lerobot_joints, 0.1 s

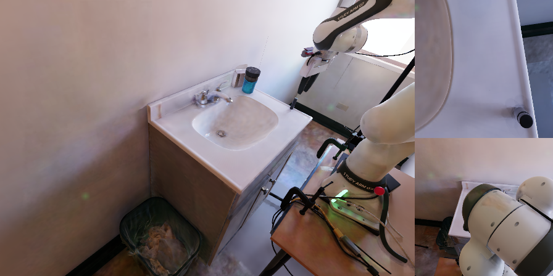R joints -31 -10 -10 -146 1 139 13, 342 -290 130, 3 2 -100, -14 -99 -3, 47. Camera 126 742 575, 42 -62 -66, -74 -65 14
{"j1.pos": -31.1, "j2.pos": -10.2, "j3.pos": -9.9, "j4.pos": -145.8, "j5.pos": 0.6, "j6.pos": 138.8, "j7.pos": 12.8, "grip.pos": 59}

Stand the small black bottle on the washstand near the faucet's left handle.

{"j1.pos": -31.7, "j2.pos": -8.6, "j3.pos": -9.5, "j4.pos": -144.0, "j5.pos": -1.8, "j6.pos": 138.2, "j7.pos": 16.3, "grip.pos": 58}
